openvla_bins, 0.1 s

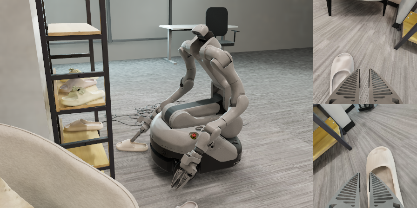R -200 307 2311, -67 74 -5, 7 14 99, 26. L 110 487 1612, -55 83 -4, -67 -41 62, 25. Base. Head 0 43. Camera 1174, 0 -94 -34

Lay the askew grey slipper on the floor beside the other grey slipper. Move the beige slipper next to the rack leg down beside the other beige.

129 122 128 128 127 128 58 116 110 129 129 132 132 57 128 128 128 128 128
